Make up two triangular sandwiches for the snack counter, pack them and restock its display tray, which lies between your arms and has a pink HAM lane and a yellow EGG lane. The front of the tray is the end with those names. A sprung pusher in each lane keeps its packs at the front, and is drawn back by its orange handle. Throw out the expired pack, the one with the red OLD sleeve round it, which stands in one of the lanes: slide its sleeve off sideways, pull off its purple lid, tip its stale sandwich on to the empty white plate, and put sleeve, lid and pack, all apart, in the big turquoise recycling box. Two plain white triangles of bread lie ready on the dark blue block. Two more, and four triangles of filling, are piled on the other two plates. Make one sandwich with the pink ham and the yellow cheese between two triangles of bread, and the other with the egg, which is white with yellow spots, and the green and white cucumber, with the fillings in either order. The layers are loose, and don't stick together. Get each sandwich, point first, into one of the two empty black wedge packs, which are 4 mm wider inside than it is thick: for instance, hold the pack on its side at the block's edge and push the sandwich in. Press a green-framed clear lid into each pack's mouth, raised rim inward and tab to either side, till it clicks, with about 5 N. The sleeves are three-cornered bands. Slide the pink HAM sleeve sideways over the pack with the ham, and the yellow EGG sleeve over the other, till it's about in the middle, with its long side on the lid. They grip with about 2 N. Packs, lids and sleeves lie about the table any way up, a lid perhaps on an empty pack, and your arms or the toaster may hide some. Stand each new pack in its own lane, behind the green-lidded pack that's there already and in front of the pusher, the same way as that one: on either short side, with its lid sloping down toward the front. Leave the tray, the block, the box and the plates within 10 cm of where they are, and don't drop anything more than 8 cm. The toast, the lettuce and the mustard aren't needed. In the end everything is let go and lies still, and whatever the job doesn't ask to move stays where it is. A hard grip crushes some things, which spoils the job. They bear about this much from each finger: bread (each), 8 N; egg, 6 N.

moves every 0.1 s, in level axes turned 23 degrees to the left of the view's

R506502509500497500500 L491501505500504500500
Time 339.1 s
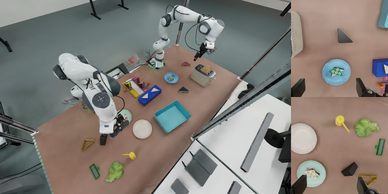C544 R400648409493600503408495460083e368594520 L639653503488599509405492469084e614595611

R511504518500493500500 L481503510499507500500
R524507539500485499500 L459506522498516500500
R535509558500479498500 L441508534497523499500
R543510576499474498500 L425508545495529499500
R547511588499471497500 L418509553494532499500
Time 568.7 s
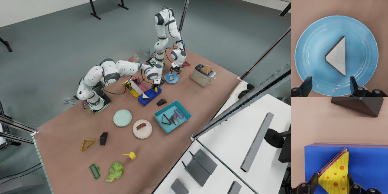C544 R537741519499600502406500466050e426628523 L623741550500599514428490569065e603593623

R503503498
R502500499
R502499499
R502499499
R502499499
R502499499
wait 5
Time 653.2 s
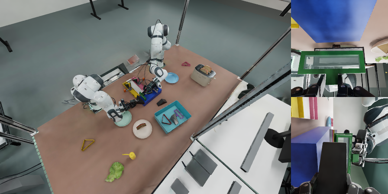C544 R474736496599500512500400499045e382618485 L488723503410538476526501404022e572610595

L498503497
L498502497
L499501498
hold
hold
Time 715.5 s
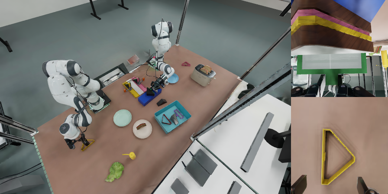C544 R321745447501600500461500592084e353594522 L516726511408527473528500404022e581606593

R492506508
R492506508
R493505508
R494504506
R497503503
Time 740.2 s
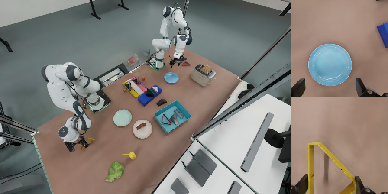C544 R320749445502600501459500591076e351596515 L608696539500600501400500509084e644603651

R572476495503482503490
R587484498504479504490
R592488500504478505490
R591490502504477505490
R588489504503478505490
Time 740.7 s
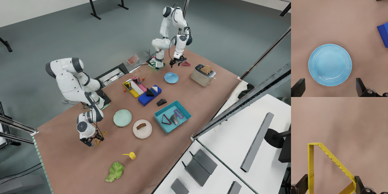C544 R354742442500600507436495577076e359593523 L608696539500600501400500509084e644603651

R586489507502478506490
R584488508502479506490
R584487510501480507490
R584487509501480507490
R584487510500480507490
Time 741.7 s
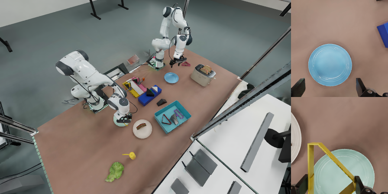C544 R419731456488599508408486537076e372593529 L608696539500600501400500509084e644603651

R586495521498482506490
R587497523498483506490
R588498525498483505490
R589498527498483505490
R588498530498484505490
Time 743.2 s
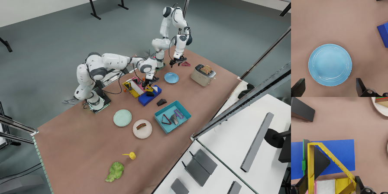C544 R504714512477596486407474474076e406608522 L608696539500600501400500509084e644603651

R538526508498497499490
R525527495
R518524489
R515518488497502499490
R514513489497502498490
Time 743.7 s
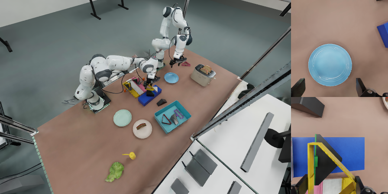C544 R509719515476596487408473471076e412612521 L608696539500600501400500509084e644603651

R514511490497502498490
R513510490497502498490
R513511491497502498490
R512511491497502498490
R511511493498501498490
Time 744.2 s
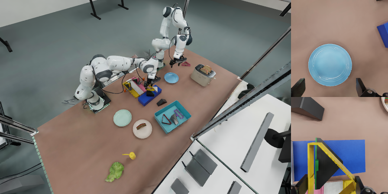C544 R510720513477596485407473473076e412613520 L608696539500600501400500509084e644603651

R509509496
R508505499
R505501501
R502498502
R500497502
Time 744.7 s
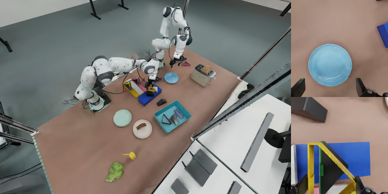C544 R513722513478596485407474474076e414616519 L608696539500600501400500509084e644603651

R498497500
R497498499
R497498498
R497498498
R497498498
R497498498
R497498499
R497498500
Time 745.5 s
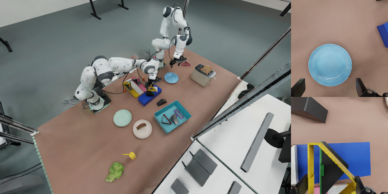C544 R513722512478596485407475474076e414616519 L608696539500600501400500509084e644603651

R497499501
R497500501
R496501501
R497501500
R498501500
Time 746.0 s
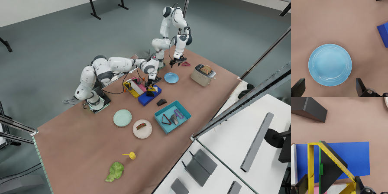C544 R512722513478596484407475473076e414615519 L608696539500600501400500509084e644603651

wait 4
R501501500
R501503500
R501506500
R501510501
R502513500
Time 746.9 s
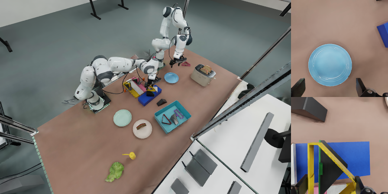C544 R512723513478596484407475473076e414615519 L608696539500600501400500509084e644603651

R502515500501501501490
R502516499
R502516498
R502516498
R501515498
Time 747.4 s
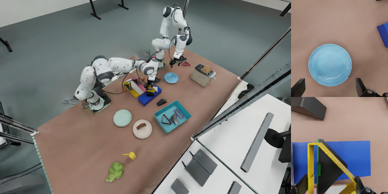C544 R511725513478596485407474473076e414615519 L608696539500600501400500509084e644603651

R501514498
R501512498
R502510498
R503508498
R504507498
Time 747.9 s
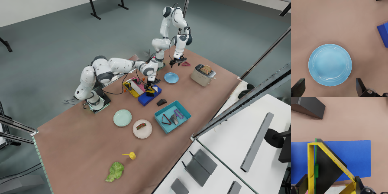C544 R510727513478596485407474473076e414615518 L608696539500600501400500509084e644603651

R504507498
R504506499
R504506500
R504504500
R504501500
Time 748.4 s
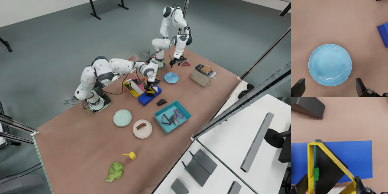C544 R510729512478596486407474474076e414616518 L608696539500600501400500509084e644603651

R504499500
R504498500
R503498501
R501498501
hold
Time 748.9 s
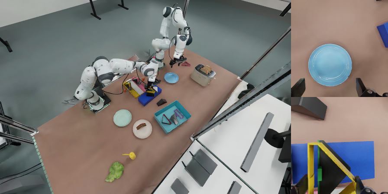C544 R511729512478597486407475474076e415617518 L608696539500600501400500509084e644603651

R498499500
R497500499
R497500499
R498500500
hold
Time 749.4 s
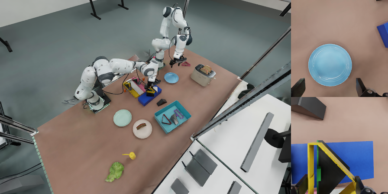C544 R511729512478596485407474474076e415617518 L608696539500600501400500509084e644603651

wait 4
R500501500
R500503500
R499504500
R499505500
R498506499
R498505498
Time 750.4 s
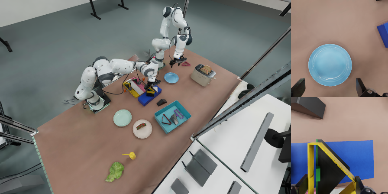C544 R510730512477596486407474474076e415617518 L608696539500600501400500509084e644603651

R497505497
R497505497
R497505496
R497504496
R497504495
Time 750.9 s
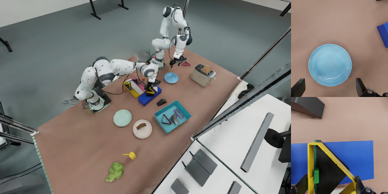C544 R510731512476596486407473474076e416618517 L608696539500600501400500509084e644603651

R498503495
R498503494
R499503493
R499503493
R500503493
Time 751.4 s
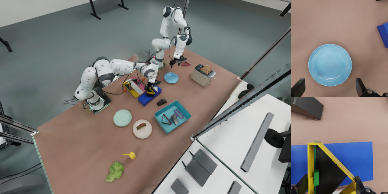C544 R510731511476596485407473475076e416618517 L608696539500600501400500509084e644603651

R500503493
R501503493502499499490
R501504493503499499490
R501504494505499499490
R501505494507499500490
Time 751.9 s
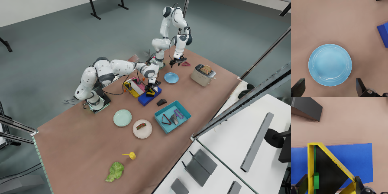C544 R510732509476596486407473475076e416618517 L608696539500600501400500509084e644603651

R501505496508499500490
R501505498509499500490
R501504501509499498490
R500503504510499497490
R500503505509499495490
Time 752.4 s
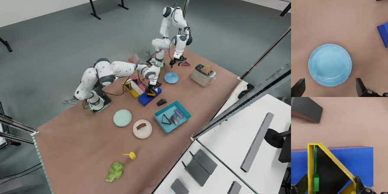C544 R510733507476596489407473473076e416619515 L608696539500600501400500509084e644603651

R500503507509499493490
R499504508509499492490
R496504509508499491490
R494504508508500490490
R491503508507500490490
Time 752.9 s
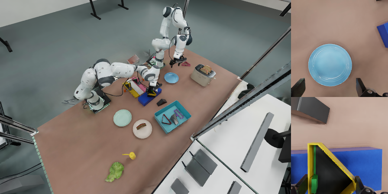C544 R513735507483598493406482472076e414619512 L608696539500600501400500509084e644603651

R489502507507499491490
R488501508506499491490
R488501508506499491490
R488501508506499491490
R488501508506499492490
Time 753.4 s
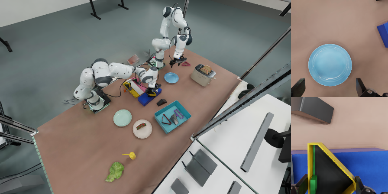C544 R513736506492600496405491471076e411616511 L608696539500600501400500509084e644603651

R488501508506499492490
R488502508506499493490
R489502508505499494490
R489502508504500495490
R489501508504500497490
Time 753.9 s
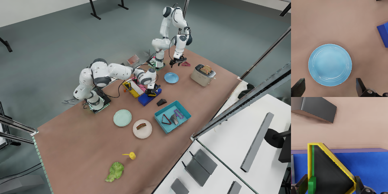C544 R513738507498600499404497471076e409615511 L608696539500600501400500509084e644603651

R489501508504500497490
R489501508503500498490
R489501508503500498490
R489501508503500498490
R489500507503500498490
R489500507503500498490
R489500507503500498490
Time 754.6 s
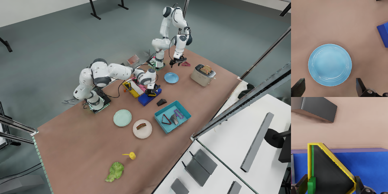C544 R513738507498600499404498471076e408615510 L608696539500600501400500509084e644603651

R489500507503500498490
R488500506503500499490
R488499505
R490499503
R494498502
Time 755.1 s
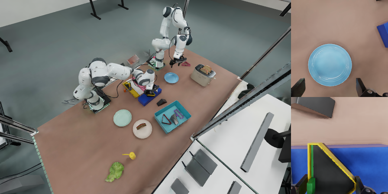C544 R510739509500600502404500471076e407613511 L608696539500600501400500509084e644603651

R498498500
R501498500
R503498499
R504498499
R504498499
R504499499
R504499499
R503499499
R503499499
R503499499
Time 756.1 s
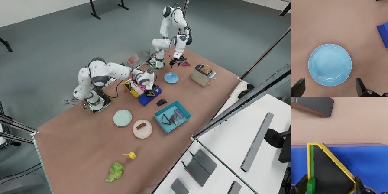C544 R510738509500600502404500471076e406612511 L608696539500600501400500509084e644603651

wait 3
R499502501
R499502501
R499502501
R499502501
R499502501
R499502501
R499503501
R500504501
R500506501
R501508501
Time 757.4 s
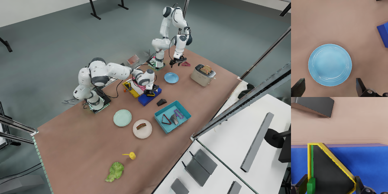C544 R510738509499600502404500471076e406612511 L608696539500600501400500509084e644603651

R501508500
R502508500
R502509500
R502510500
R502511500
R502511500
R502511500
R502511499
R502511499
R502509499
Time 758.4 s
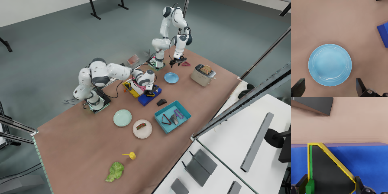C544 R510740509499600503404499471076e407613511 L608696539500600501400500509084e644603651

R503507499
R503504498
R503501498
R503498497
R502498497
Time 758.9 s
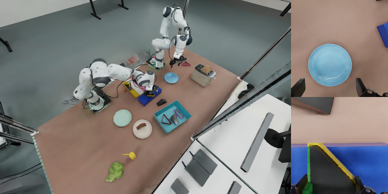C544 R510742509499600503405500470076e408614510 L608696539500600501400500509084e644603651

R502498497
R501498497
R501498498
R501498499
R500498499
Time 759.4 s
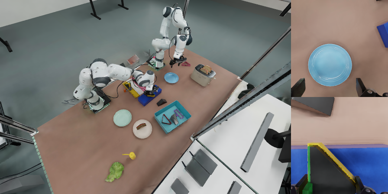C544 R510742509499600502404500471076e408614510 L608696539500600501400500509084e644603651

R500498500
R500498500
R499498500
R499498500
R499498500
R499498500
R499498500
R499498500
R499494501 L490499496500498503487
R498490501 L480498491500496505487
R498479501 L459496480501491510487
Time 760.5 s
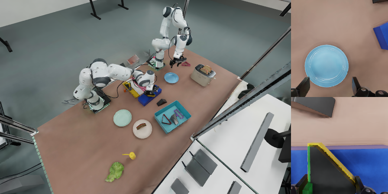C544 R511742508500600502404500471076e408614510 L606696538497600500400497508072e644603651

R497470501 L441495470502487512500
R495460501 L426494460503483514500
R492454502 L419495451504481514500
R491453501506504499490 L417497446505480514500
R491456500511508497490 L417498443506480514500
